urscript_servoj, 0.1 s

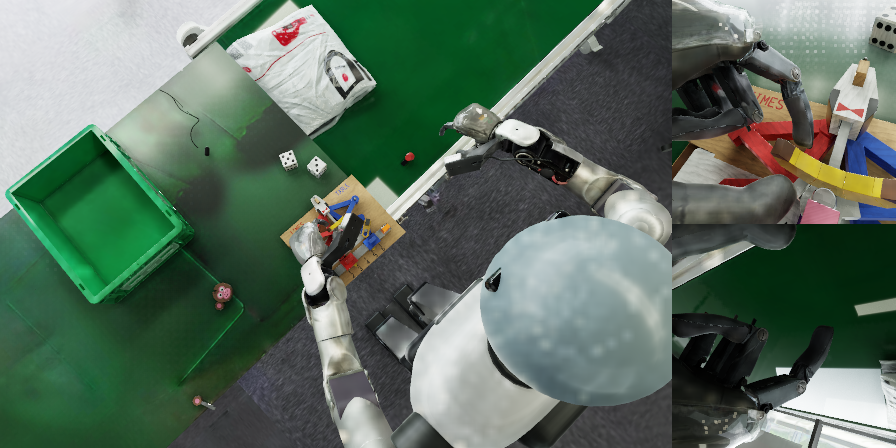R joints 3 -35 5 -109 47 27 10, 350 -340 118, 16 16 -97, 99 -1 16, 55, tips 96 90 104, 39 160 136, 15 103 70, -4 109 76, -20 105 68. L joints -21 -2 -30 -72 -47 -16 16, 408 47 70, 0 -51 -86, -100 2 0, 21, tips 93 -109 96, 40 -138 132, 15 -102 70, -3 -112 70, -17 -107 70. Camera 246 168 1236, 14 -12 -98, -68 -73 -1
servoj([0.0556, -0.6163, 0.0894, -1.9034, 0.8124, 0.4647, 0.1770]) # right
rq_move(101) # right
set_thumb([0.096, 0.090, 0.104]) # right
set_index([0.039, 0.160, 0.136]) # right
set_middle([0.015, 0.103, 0.070]) # right
set_ring([-0.004, 0.109, 0.076]) # right
set_little([-0.020, 0.105, 0.068]) # right
servoj([-0.3700, -0.0284, -0.5236, -1.2491, -0.8131, -0.2722, 0.2754]) # left
rq_move(193) # left
set_thumb([0.093, -0.109, 0.096]) # left
set_index([0.040, -0.138, 0.132]) # left
set_middle([0.015, -0.102, 0.070]) # left
set_ring([-0.003, -0.112, 0.070]) # left
set_little([-0.017, -0.107, 0.070]) # left

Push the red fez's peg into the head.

servoj([-0.0402, -0.5661, 0.1796, -1.7889, 0.8771, 0.4561, 0.1801]) # right
rq_move(90) # right
set_thumb([0.095, 0.090, 0.104]) # right
servoj([-0.3630, -0.0139, -0.5111, -1.3224, -0.7957, -0.3201, 0.3078]) # left
rq_move(180) # left
set_thumb([0.093, -0.109, 0.095]) # left
set_middle([0.015, -0.101, 0.070]) # left
